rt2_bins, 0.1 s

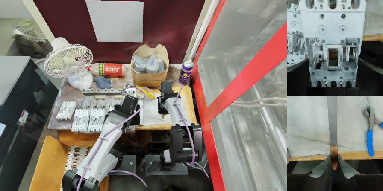R 273 -129 71, 27 -2 -96, -1 -100 1, 11. L 203 71 141, 49 -2 -87, -1 -100 2, 73. Camera -81 9 921, 49 -2 -87, 0 -100 2

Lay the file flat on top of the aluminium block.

0 129 128 129 128 127 128 230 128 128 128 128 128 128 163
